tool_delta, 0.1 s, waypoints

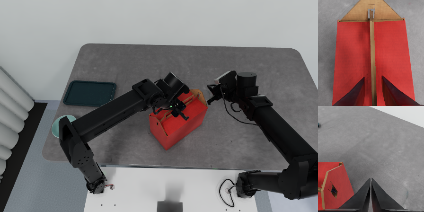R 213 664 509, -52 51 69, 80 1 60, 0. L 75 667 413, 45 83 34, 60 0 -80, 19. Camera 872, -1 85 53, 100 1 0

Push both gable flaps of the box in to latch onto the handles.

R500500500499500499500 L501499501500501499501
